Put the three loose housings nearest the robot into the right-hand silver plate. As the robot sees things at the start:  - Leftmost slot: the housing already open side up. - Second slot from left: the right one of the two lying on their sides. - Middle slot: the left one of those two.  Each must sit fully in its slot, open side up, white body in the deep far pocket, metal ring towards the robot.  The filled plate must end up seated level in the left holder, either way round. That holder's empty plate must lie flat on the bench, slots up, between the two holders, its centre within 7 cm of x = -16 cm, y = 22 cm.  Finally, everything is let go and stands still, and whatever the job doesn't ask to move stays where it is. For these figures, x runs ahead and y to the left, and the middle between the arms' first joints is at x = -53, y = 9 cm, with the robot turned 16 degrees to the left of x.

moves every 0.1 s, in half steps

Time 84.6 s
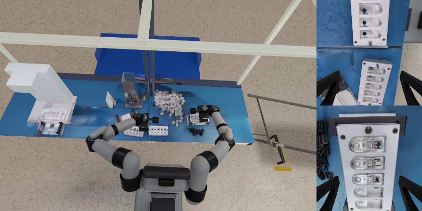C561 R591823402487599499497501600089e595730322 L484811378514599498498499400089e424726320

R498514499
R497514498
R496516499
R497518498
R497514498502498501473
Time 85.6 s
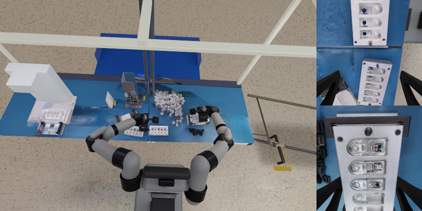C561 R590825402486599499497500600076e595732323 L484811378514599498498499400089e424726320

R501506498
R501504498
R500506497
R500506497
R501506498
R501506498
R500506497
R501504498
R502502501
R502500504
R502494504
R502488504
R502482504
R499480504
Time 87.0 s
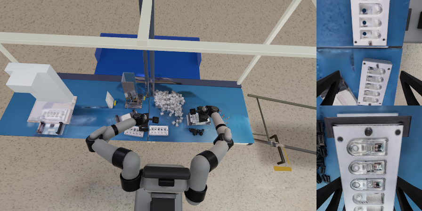C561 R590825402486599499496501600076e595732322 L484811378514599498498499400089e424726320

R501470506
R501462508
R500456510
R501454508
R495454504
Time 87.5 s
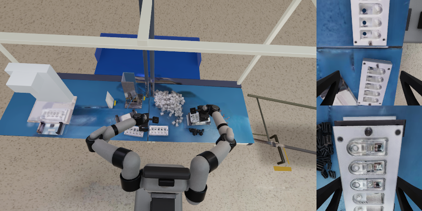C561 R590820401486599498496501600076e597728321 L484811378514599498498499400089e424726320

R490456497
R470466483
R456476469
R459480472503502500490
R462484471503504500490
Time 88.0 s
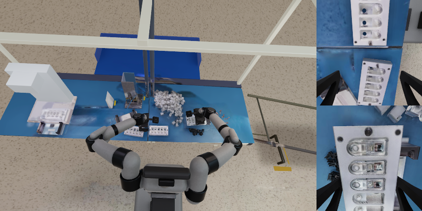C561 R581817392486599497497503600076e601723316 L484811378514599498498499400089e424726320

R459480472506506499490
R449484464
R464486481
R469484482
R464484475506506499490
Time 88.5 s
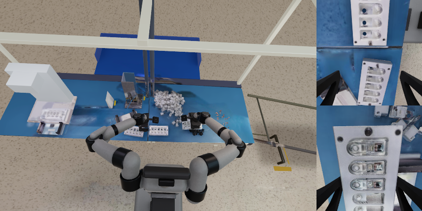C561 R571817383487599498500502600076e604720313 L484811378514599498498499400089e424726320

R446488459
R460490477
R463486480
R465486476504506498490
R443490460
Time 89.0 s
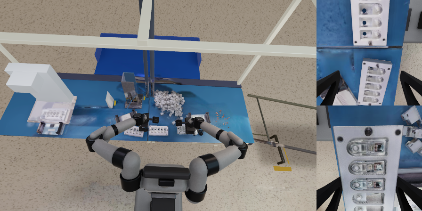C561 R560817373487599499502502600076e605718311 L484811378514599498498499400089e424726320

R456492475
R465508484
R468526483
R462536471
R462540474
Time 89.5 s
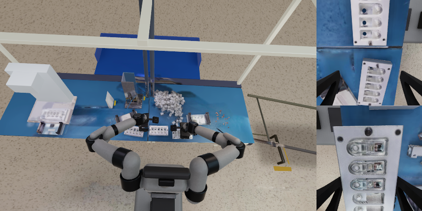C561 R552823366487599499502501600076e604722312 L484811378514599498498499400089e424726320

R477534490
R489526504
R496520505
R495516504
R494512505
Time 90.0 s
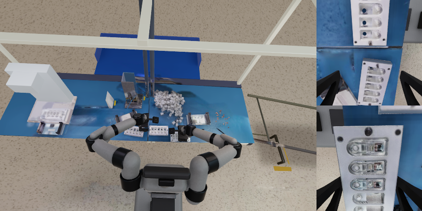C561 R550830364486599498502502600076e602727313 L484811378514599498498499400089e424726320

R495510506
R497508508
R497508508
R496504509
R496502509
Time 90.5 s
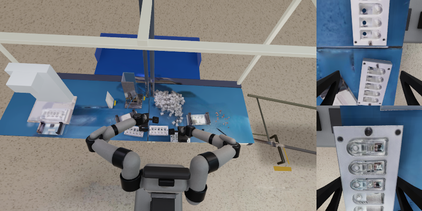C561 R550833363487599498503502600076e602729313 L484811378514599498498499400089e424726320

R496502509
R493502510
R493498510
R496496509
R496496509
R494496511
R496496509
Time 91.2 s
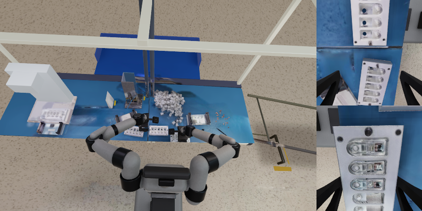C561 R550833364487599499502502600076e601730314 L484811378514599498498499400089e424726320

R495496506
R498498503
hold
R499500502500502500516
R499500502500502500515
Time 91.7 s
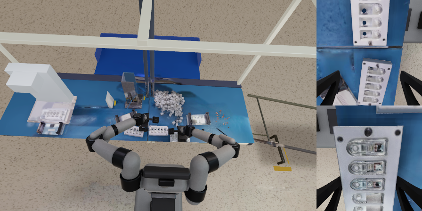C561 R549833365486599500502500600083e601730314 L484811378514599498498499400089e424726320

R500500500500502500512
R503504492
R503502492
R502502497
R501502496
R502492497
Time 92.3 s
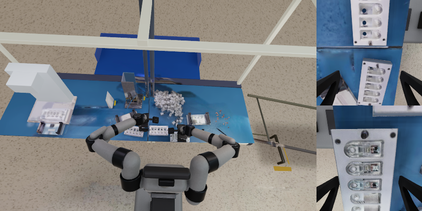C561 R549832366486599500503500600089e601729314 L484811378514599498498499400089e424726320

R502482497
R508462499 L517502498
R519448504 L535504494
R540458503 L561504488500500503500
R556472499 L578506486
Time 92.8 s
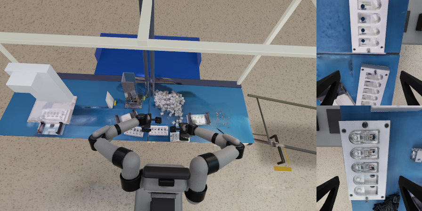C561 R553824366486599501503499600089e604723311 L491812376513599497499497400089e428728323

R559480494 L584504485
R565480496 L579504492
R568482499 L577506488503500502500
R574484501 L580508487
R552490501 L552506491503502502500
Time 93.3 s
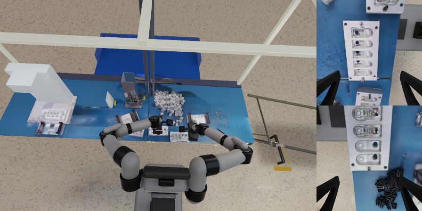C561 R569821364486599500504500600089e609716304 L510812373513599497497498400089e439734330

R552488501 L548506493
R556484502 L555508494504498505500
R576480505 L578506489
R561486506 L561504488
R552488501 L552504491
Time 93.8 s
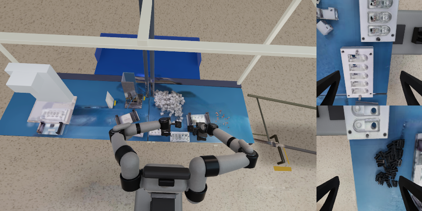C561 R582818364486599500504500600089e612712298 L523813370512599497497498400089e450739334

R554486501 L554508495504498505500
R576482502 L575508486
R560490500 L560502487
R551490498 L549506492
R556486499 L549514494504498505500
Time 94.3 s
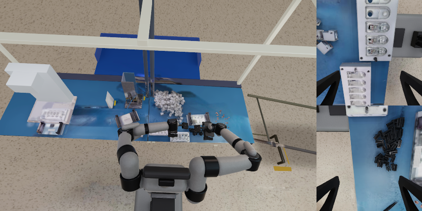C561 R594815365485599501503500600089e613709295 L536815368510600498499498400089e461742337

R576484499 L564512488
R558492496 L550502490
R538496493 L530506497
R532496494 L517516500
R541494496 L520518497e527500500
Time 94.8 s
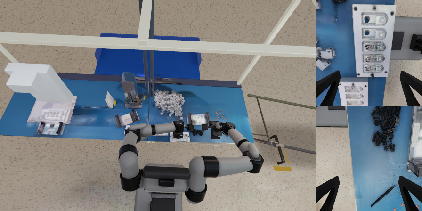C561 R606812365486599502503499600089e614708293 L545817366509600498498498400089e470744337

R542496494 L524510495e526496502
R528498493 L518506499
R521498496 L517504500
R521498496 L517506498
R518500496 L512506497
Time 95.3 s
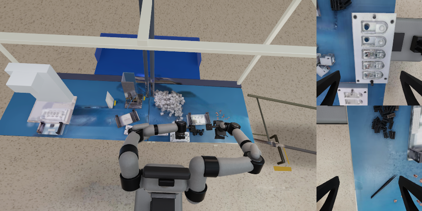C561 R613811365486599502503499600089e614707292 L548818366509600498499498400089e474744337

R512502494 L510506497
R506502495 L508508499
R504500495 L510510500
R502500497 L510510500
R502500497 L510510500
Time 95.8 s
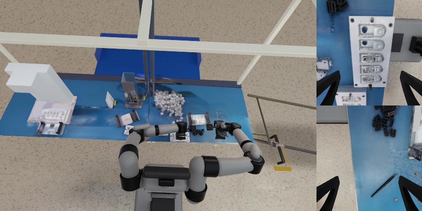C561 R613811365486599501503499600089e614707292 L549820365509600497499498400089e475745337

R502502497 L509506502e509494502
L506504502e508492503
L504500501
L506498502
L506500499
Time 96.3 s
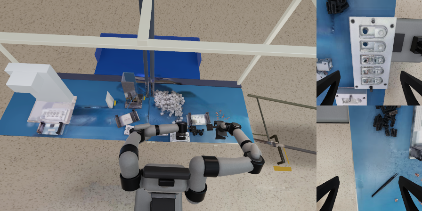C561 R613811364486599501503499600089e614707292 L549821365509600499499499400089e476745337

L506500499
hold
hold
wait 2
L501512498
L502522497
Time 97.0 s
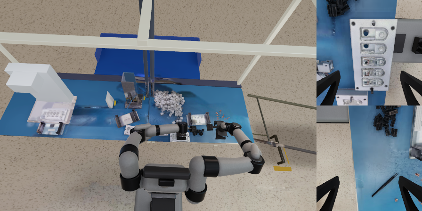C561 R614811364486599501503500600089e614707292 L550821366509600500498500400089e476745337

L502534494
L504536495
L503532500
L502516501
L500514503
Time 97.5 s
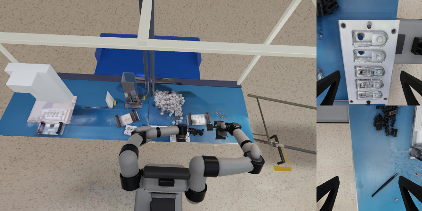C561 R614811364486599501503500600089e614707292 L551829364509600498498498400089e478749335

L500514503
L499516502
L500514503
L499512504e507496500
L500508503e506494502
